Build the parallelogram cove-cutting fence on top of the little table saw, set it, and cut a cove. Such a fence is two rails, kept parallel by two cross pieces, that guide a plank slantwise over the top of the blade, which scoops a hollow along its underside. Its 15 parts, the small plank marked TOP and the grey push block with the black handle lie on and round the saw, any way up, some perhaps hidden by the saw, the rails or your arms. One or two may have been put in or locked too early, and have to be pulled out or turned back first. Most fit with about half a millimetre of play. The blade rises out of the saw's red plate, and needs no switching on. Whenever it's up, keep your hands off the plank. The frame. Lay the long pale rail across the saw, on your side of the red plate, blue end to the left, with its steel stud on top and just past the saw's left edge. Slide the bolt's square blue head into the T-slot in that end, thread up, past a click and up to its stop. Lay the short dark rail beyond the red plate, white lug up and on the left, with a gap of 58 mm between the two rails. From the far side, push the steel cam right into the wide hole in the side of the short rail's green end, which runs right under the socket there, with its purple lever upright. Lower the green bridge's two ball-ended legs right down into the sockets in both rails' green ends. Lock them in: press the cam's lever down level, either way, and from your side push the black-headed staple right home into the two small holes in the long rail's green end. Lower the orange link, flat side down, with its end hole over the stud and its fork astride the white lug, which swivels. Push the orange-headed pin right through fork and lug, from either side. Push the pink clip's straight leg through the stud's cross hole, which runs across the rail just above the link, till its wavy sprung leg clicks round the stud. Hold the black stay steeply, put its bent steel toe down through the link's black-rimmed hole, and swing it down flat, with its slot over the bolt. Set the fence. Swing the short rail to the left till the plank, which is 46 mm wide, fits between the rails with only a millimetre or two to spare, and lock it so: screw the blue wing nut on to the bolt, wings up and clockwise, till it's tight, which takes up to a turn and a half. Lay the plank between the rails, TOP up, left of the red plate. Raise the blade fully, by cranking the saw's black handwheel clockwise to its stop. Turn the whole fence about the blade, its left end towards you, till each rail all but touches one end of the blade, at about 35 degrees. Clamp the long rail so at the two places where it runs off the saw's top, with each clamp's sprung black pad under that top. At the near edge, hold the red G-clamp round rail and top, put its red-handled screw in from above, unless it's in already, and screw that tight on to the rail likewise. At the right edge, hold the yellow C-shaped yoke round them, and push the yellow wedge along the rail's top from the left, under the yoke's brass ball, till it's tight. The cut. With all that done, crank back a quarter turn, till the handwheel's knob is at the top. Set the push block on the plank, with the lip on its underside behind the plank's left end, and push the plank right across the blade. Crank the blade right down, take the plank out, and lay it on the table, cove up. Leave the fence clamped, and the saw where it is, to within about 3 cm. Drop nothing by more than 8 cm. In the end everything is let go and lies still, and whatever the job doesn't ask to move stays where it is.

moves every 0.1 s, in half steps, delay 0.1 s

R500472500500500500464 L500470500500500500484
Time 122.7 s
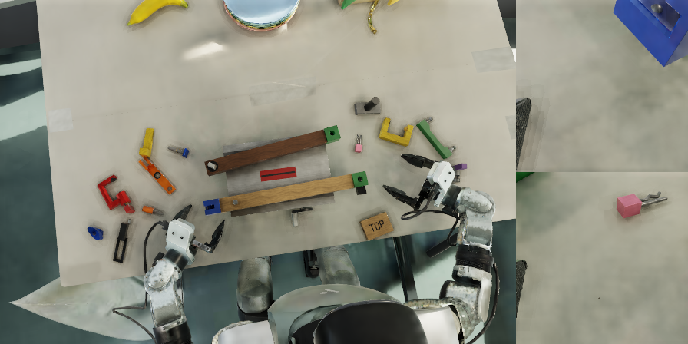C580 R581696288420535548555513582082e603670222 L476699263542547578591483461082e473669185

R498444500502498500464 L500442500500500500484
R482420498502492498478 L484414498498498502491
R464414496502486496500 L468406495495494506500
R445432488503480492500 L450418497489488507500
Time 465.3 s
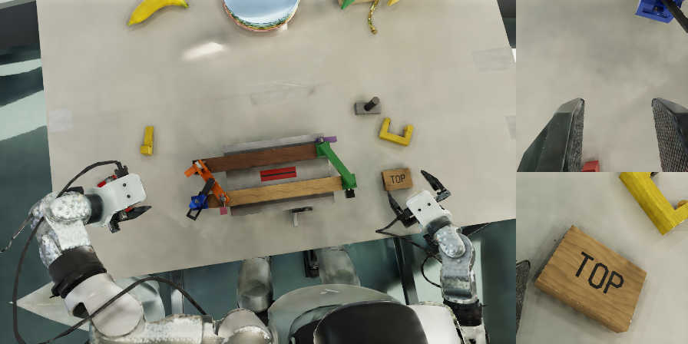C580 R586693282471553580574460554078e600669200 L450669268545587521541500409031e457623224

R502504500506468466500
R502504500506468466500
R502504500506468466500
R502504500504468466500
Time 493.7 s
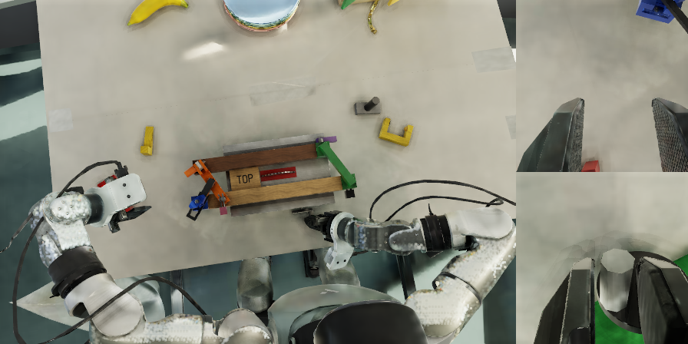C580 R533701261448583518415449487022e599645255 L450669268545587520541500409031e457623224

hold
hold
hold
R508482497 L529494511500502500512
R519462494 L556488522500504498512
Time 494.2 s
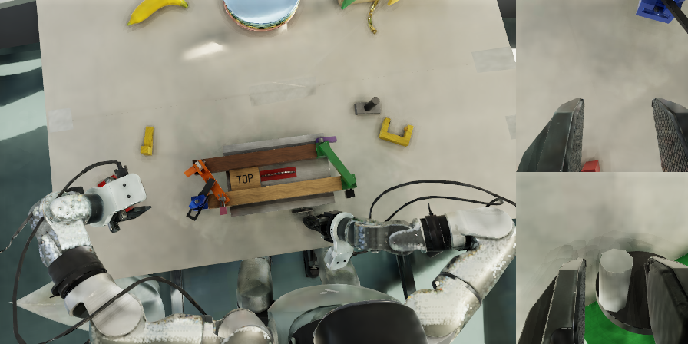C580 R533701261448583518415449487026e600644255 L451669268546587521540501409033e457622223

R521452490 L568490521498506498507
R517442492496500502500 L569498517496506500500
R518436498496502504500 L572494522498508500500
R518434500496504504500 L572490524498508500500
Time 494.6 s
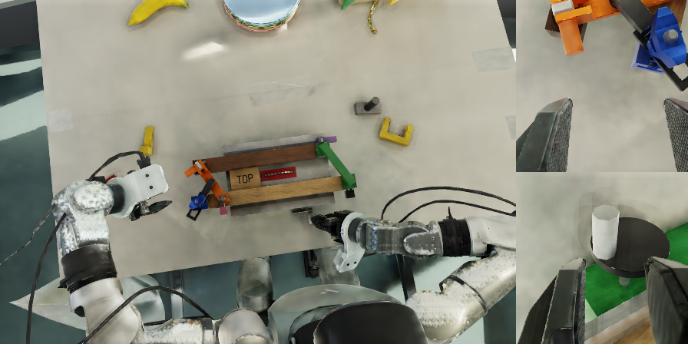C580 R537692262448583520414450487026e604637251 L462667272548586520538500407042e457620222

R516432502493504505500 L572490526498508498500
R515428506491504505500 L574488526500508498500
R517426512491506507500 L575484528502508496500
R520430516491508509500 L577488528502508496500
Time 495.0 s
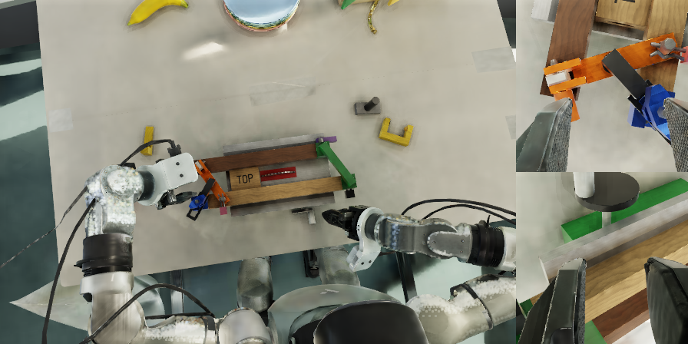C580 R541679264447582521415448490026e608628244 L474666276549586516533499406042e459617225

R524432523491510509500 L579494529502508496500
R527432529493512509500 L579496529504508496500
R534446540493516513500 L577502528504506496500
R545458551490520517500 L575508530502506496500
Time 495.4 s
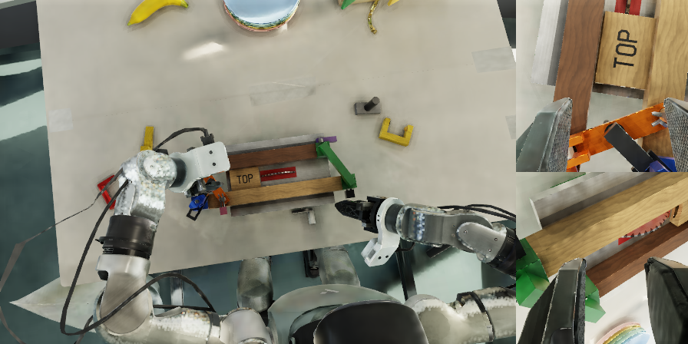C580 R545667268445580522417444496026e610623236 L487666281550585515529499404042e462615231

R548466557492520517500 L573514528502506496500
R552476562492522519500 L571518528504506496500
R555486564492524519500 L569520530505506494500
R559492567492526521500 L569522528503506494500
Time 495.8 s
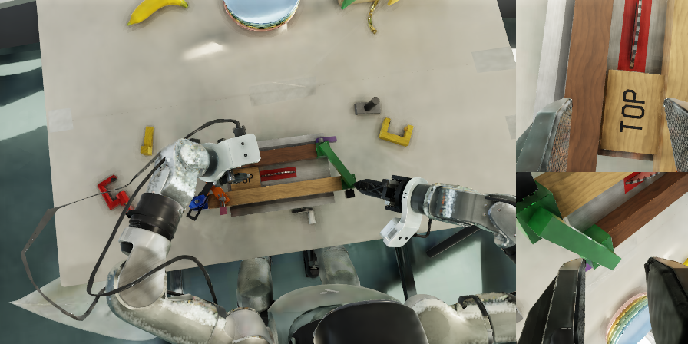C580 R553663278441576525422437507026e610623234 L499670285552585512525499403042e466615238

R559492567494526521500 L569518532505506494500
R557494567494524519500 L569514534507506495500
R553494564496522518500 L565514531507504495500
R539494546498518514500 L544504525506502497500
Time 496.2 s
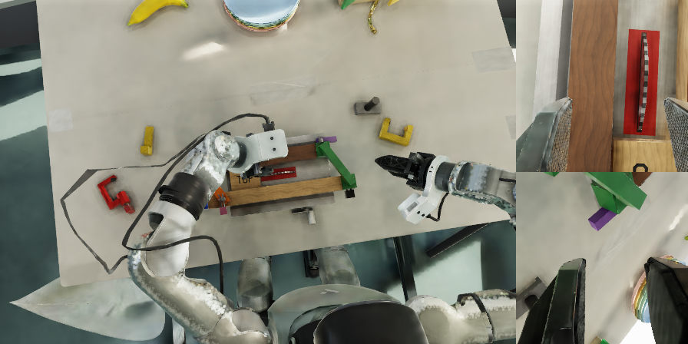C580 R563663288437572530431431520026e610624236 L512676289553584509520498402042e472618247

R534496538498516514500 L534502522506502497500
R529498533499514512500 L532502520504502496500
R528500535499514512500 L534502518504502496500
R525498531499512510500e498520514 L528498519504502496500
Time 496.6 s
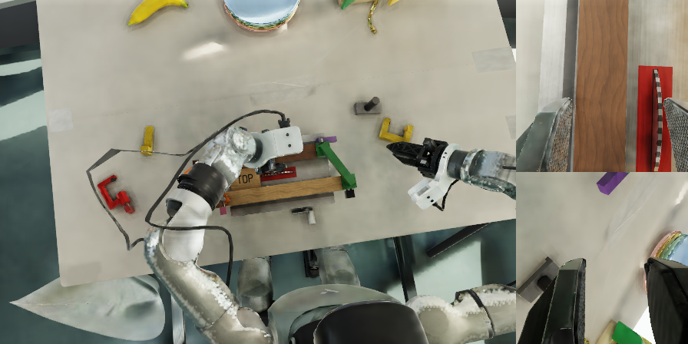C580 R568664294436569534437428527026e609625239 L518680292554584508518498402042e476620251

R521496526501510510500e499518512 L522496516
R515486526505508509500 L519496514
R509474527507506509500 L517494512
R512486521503508508500 L517494510
